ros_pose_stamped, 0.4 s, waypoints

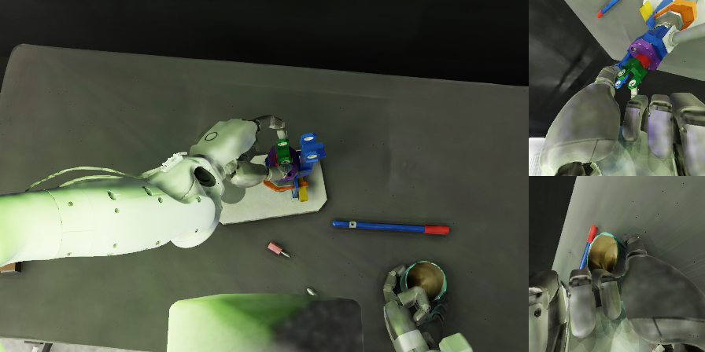R 271 -296 31, 78 -57 -27, -59 -81 1, 72, tips -60 -49 202, -60 -136 201, -29 -73 101, -9 -77 96, 10 -85 87. L 468 -27 200, 7 -68 -73, 99 13 -3, 44, tips -49 70 198, -48 122 197, -23 80 98, -2 81 92, 15 86 84. Camera 175 2 1053, 28 0 -96, 0 -100 0
right_pose: {position: {x: 0.2715, y: -0.2957, z: 0.0313}, orientation: {x: 0.758, y: -0.244, z: 0.574, w: 0.191}}
right_gripper: {position: 0.0716}
right_thumb: {thumb_x: -0.0597, thumb_y: -0.0492, thumb_z: 0.2019}
right_index: {index_x: -0.0603, index_y: -0.1365, index_z: 0.2010}
right_middle: {middle_x: -0.0291, middle_y: -0.0735, middle_z: 0.1006}
right_ring: {ring_x: -0.0090, ring_y: -0.0767, ring_z: 0.0960}
right_little: {little_x: 0.0105, little_y: -0.0847, little_z: 0.0871}
left_pose: {position: {x: 0.4683, y: -0.0270, z: 0.2004}, orientation: {x: 0.607, y: 0.703, z: -0.253, w: 0.271}}
left_gripper: {position: 0.0438}
left_thumb: {thumb_x: -0.0488, thumb_y: 0.0698, thumb_z: 0.1977}
left_index: {index_x: -0.0476, index_y: 0.1224, index_z: 0.1968}
left_middle: {middle_x: -0.0232, middle_y: 0.0802, middle_z: 0.0980}
left_ring: {ring_x: -0.0022, ring_y: 0.0811, ring_z: 0.0925}
left_little: {little_x: 0.0149, little_y: 0.0858, little_z: 0.0840}

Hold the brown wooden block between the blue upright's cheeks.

right_pose: {position: {x: 0.2785, y: -0.2893, z: 0.0608}, orientation: {x: 0.757, y: -0.244, z: 0.575, w: 0.191}}
right_gripper: {position: 0.0288}
right_middle: {middle_x: -0.0291, middle_y: -0.0733, middle_z: 0.1008}
right_ring: {ring_x: -0.0090, ring_y: -0.0768, ring_z: 0.0960}
left_pose: {position: {x: 0.4655, y: -0.0113, z: 0.2318}, orientation: {x: 0.607, y: 0.703, z: -0.253, w: 0.271}}
left_gripper: {position: 0.0465}
left_thumb: {thumb_x: -0.0483, thumb_y: 0.0707, thumb_z: 0.1975}
left_index: {index_x: -0.0473, index_y: 0.1217, index_z: 0.1966}
left_middle: {middle_x: -0.0232, middle_y: 0.0801, middle_z: 0.0981}
